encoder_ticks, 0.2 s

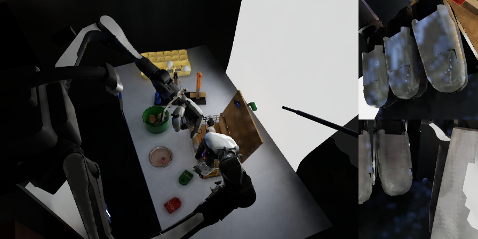R joints 17 -37 71 57 -76 -107, 318 -226 273, -70 39 -60, -52 -85 5, 29, tips 34 100 69, 35 45 75, 22 72 5, 35 72 -11, 51 70 -24. L joints 24 -67 57 -8 5 -14, 350 -50 184, -21 -92 32, 73 -37 -58, 50, tips 35 -109 74, 37 -33 76, 19 -71 12, 34 -70 -2, 41 -78 -26. Camera 122 -570 1023, 22 56 -80, 93 -37 0
2241,1626,2851,2696,1188,829,29,34,100,69,35,45,75,22,72,5,35,72,-11,51,70,-24,2319,1285,2694,1952,2109,1894,50,35,-109,74,37,-33,76,19,-71,12,34,-70,-2,41,-78,-26

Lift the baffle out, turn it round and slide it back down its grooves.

2241,1626,2851,2696,1188,829,36,34,99,69,35,45,75,22,72,5,35,72,-11,51,70,-24,2313,1273,2705,1976,2096,1907,44,35,-109,74,37,-34,76,19,-71,12,34,-70,-2,41,-78,-26
